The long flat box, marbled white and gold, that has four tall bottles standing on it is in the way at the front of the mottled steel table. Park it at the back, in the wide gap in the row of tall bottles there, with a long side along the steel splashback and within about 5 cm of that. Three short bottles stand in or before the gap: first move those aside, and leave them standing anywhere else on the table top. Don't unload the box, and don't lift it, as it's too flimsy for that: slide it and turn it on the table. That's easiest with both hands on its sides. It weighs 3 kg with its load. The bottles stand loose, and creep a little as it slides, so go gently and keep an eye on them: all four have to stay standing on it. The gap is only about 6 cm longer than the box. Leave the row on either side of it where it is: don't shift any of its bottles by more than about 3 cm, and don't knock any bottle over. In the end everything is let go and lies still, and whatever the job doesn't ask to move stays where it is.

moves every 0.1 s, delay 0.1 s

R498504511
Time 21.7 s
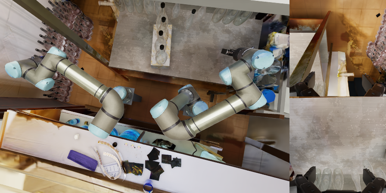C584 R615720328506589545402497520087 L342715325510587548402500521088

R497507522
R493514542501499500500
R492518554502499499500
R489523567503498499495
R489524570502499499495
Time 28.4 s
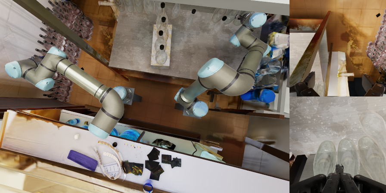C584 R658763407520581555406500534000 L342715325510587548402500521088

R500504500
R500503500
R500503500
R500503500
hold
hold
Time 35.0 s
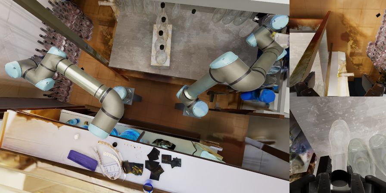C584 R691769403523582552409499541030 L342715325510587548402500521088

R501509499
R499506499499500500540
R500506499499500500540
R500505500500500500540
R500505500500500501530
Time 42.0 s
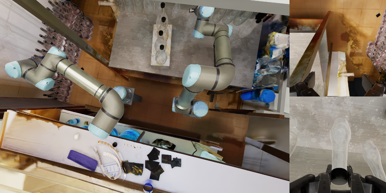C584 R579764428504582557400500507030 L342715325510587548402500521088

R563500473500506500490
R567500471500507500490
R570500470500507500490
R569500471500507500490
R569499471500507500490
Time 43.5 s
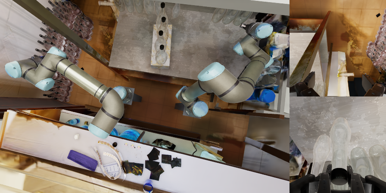C584 R668765390522582553408500538030 L342715325510587548402500521088

R514515495
R504511500
R502508500
R500505500500501501540
R500504500500501500540
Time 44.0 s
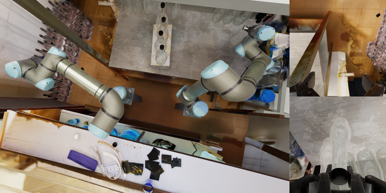C584 R673769388523582552408501539030 L342715325510587548402500521088

R500503500500500500540
R500503500500500500530
R500504500500500501516
R500504499
R500503499
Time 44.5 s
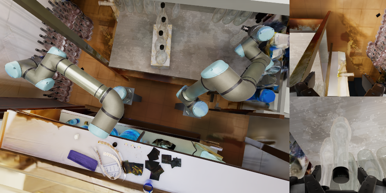C584 R673769388523582553408500540070 L342715325510587548402500521088

hold
hold
hold
R498490496
R496481491
R487462487
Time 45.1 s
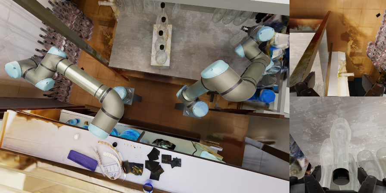C584 R673769387523582552408500540070 L342715325510587548402500521088

R479452486500499499500
R458463503500496500500
R444480521500494499500
R433496536500493500500
R434497537500494499500
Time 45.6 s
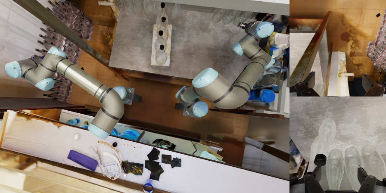C584 R660755387520582553407500536070 L342715325510587548402500521088

R435499538501494500500
R435500538501494500500
R434500538500493500500
R434500538500493500500
R434501538500493500500
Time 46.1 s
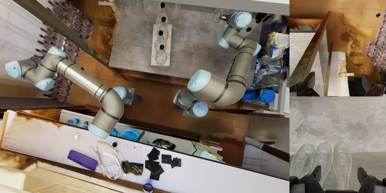C584 R626755405514582555403500525070 L342715325510587548402500521088

R435501538500494500500
R434500538500494499500
R434501538500494500500
R434501537500493500500
R435501538500493500500
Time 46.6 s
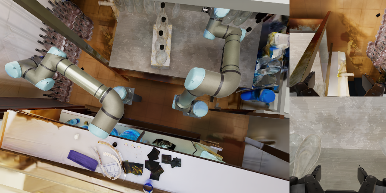C584 R596756422509582556401500515070 L342715325510587548402500521088

R434501537500494500500
R434501538501494500500
R434501537500494500500
R434501538500493500500
R441501533500494500500
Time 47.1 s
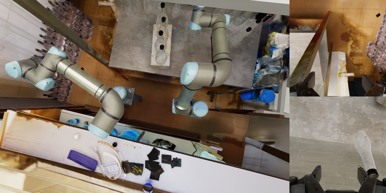C584 R566757440503582557400500505070 L342715325510587548402500521088

R449501529501495500500
R466501520500497500500
R476500514
R490500506
R495500502
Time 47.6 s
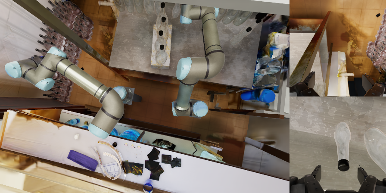C584 R548757450499582557400500499070 L342715325510587548402500521088

hold
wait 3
R500508506500499500495
R499516512500499500495
R499526519500500500490
R499529521501500500494
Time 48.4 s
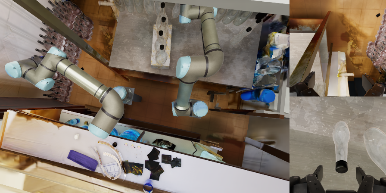C584 R547761453499582557400500498065 L342715325510587548402500521088

R499526518500500500492
R499520513
R499510507500500500460
R499506504500500500460
R499501502500500500460
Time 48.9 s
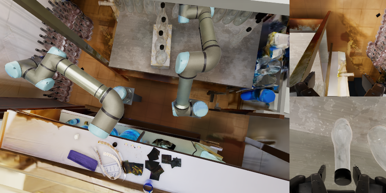C584 R547770459499582557400500498045 L342715325510587548402500521088

R500502502500500500463
R500497501500500500470
R500493500500500500470
R500486500500500500470
R500481500
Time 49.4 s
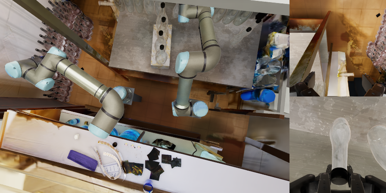C584 R547770459499582557400500498030 L342715325510587548402500521088

R500482501
R500490501
R500495501
R500496501
R500497500
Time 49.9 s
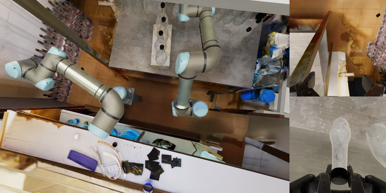C584 R547766459499582557400500498030 L342715325510587548402500521088

R500497500
R500497500
R500498500
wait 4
R509500494
R519500488
R538499476
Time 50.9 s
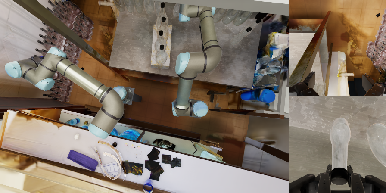C584 R548765458499582557400500498030 L342715325510587548402500521088

R549499469
R560499462500501500490
R563499461
R566499460
R566499461500501500490
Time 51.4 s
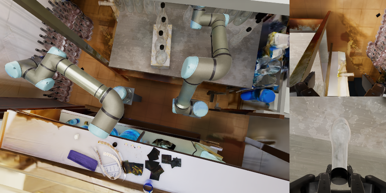C584 R573765443500582557400500499030 L342715325510587548402500521088

R567500462
R568500463
R569500465500501500490
R570500467
R571500470500502500490
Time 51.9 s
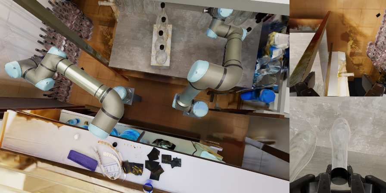C584 R604765426500582557400500501030 L342715325510587548402500521088

R572500471500502500490
R572500476500503500490
R574500479
R574501483500503500490
R574502484500503500490
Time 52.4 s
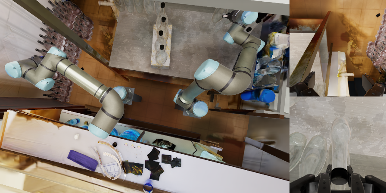C584 R637764414503582557400500505030 L342715325510587548402500521088

R561507487
R550510490499502500490
R528514495
R517516497
R504513499
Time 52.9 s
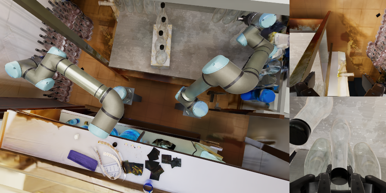C584 R661767409505582557400501508030 L342715325510587548402500521088

R502509499
R500505500500500501540
R500505501500500501540
R500504501500500501540
R499504500500500501529
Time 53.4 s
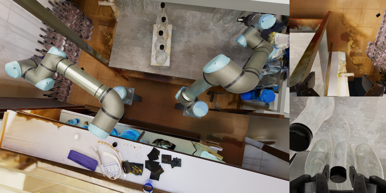C584 R662769409505582557400501508047 L342715325510587548402500521088

R499504500500500500516
R500504500
R500503500
hold
hold
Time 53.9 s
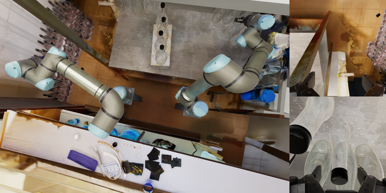C584 R661770409505582557400500509070 L342715325510587548402500521088

hold
R499490495 L509495495497503501500
R499481490 L518490490494507502500
R494464479 L536480481488513505500
R488456472499501500500 L546475476485517506500
R466469465496503498500 L558470471481521507500
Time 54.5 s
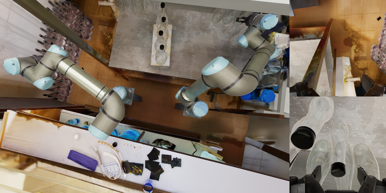C584 R660762404505582557400500508070 L350711321512592538405499532088

R449491464494505496500 L561470470481522507500
R435508464493506495500 L566472472481524507500
R436510466494506495500 L568475475482524506500
R435512466494506496500 L571483482483525504500
R436513466494505496500 L574488487485526503500
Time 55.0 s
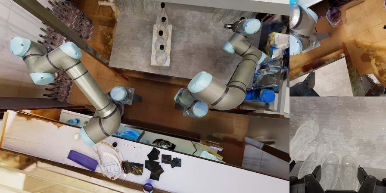C584 R636760388514587548401507516070 L379699309510599505423505563088

R437511464495505496500 L574500498488526500500
R438511462496504496500 L574507505491526498500
R439511459497503497500 L569522517495523494500
R440512458498503498500 L565530524497521491500
R441512456 L555540534501517488500
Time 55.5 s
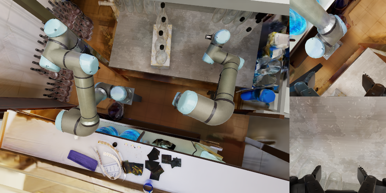C584 R609766373521589541403513521070 L410700309509599486451517585088

R442512454501502498500 L550543538503515487500
R444511453 L542549542505512486500
R445511453502501498500 L539550544506511486500
R446510452502500499500 L535551546506510486500
R446511451503500499500 L535549547506511486500
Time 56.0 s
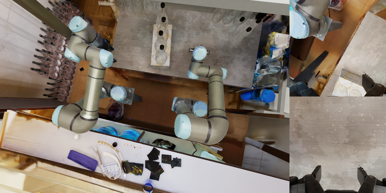C584 R580772350524588541404515524070 L434723329528595487478519596088

R446510450504499499500 L535548548504511486500
R447511449504499500500 L536547548504511486500
R446511450505499500500 L536547549503511487500
R445512452505500500500 L536546550504512487500
R441513457505500500500 L536545551503512488500
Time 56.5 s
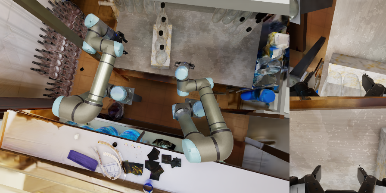C584 R558777329524586545404514523070 L449742349545589488497515599088

R439513462505501500500 L536544551502513488500
R435515470506502501500 L536542552501513489494
R432514476507504501500 L536541553502513489494
R429514490507505502500 L536539554502513490492
R428514499507506502500 L537539554501514490500
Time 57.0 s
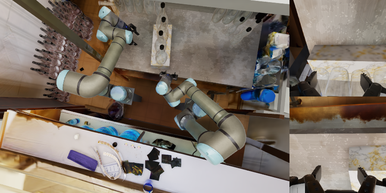C584 R526784312525581553405511528070 L467764375558579480521509597082

R431515516508508503500 L538538555501514491494
R434514526508509503500 L538538556501514491500
R445511534507509503500 L537536556500514492494
R454509533506508503500 L537535556499514492500
R470506525504506502500 L533532550499513493495
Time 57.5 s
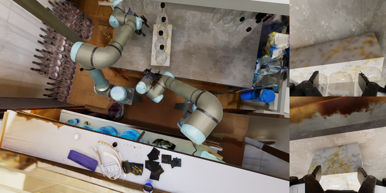C584 R496790321528576559409503540070 L484781401563570467543504590075

R480504517503504501500 L530529544500512494500
R492501507 L520519530500508496500
R497500503 L514513521500505498500
L506506509
L503503504
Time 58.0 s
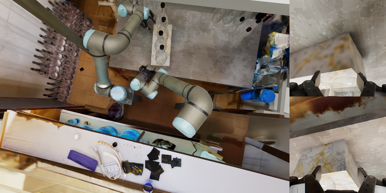C584 R489792327530574560410501545070 L494791417562566458556501583071

hold
hold
R501508504 L502509499500500499500
R502518507 L504518499499500498500
R504530510 L507529498498500497500
R505534511 L508533498497500496500
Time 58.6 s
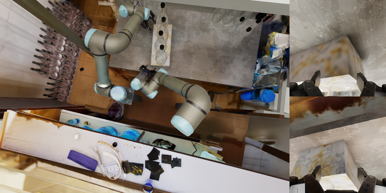C584 R490795328530574560411500545070 L495795417563565457556500583071

R505532511 L507531496498500496500
R504527511 L506527496498500497500
R503516508 L503516495
R502509507 L502509495
R501503505 L500502494
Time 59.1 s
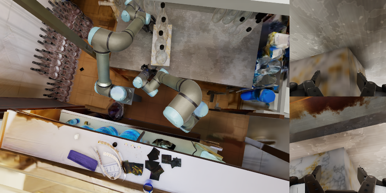C584 R491806333530574560411500545070 L498807415566561455556500583071

R501503506 L500500495
R500501505 L500499495
R500501504 L501499496
R501501503 L501499496
R501501502 L501499497
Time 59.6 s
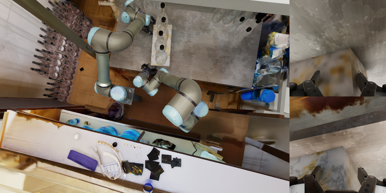C584 R491807334530574560410501544071 L498807414566561456556500583072

R500500500 L500500500
hold
R500498496 L501502504
R500497495 L500502505
R500497496 L501502509
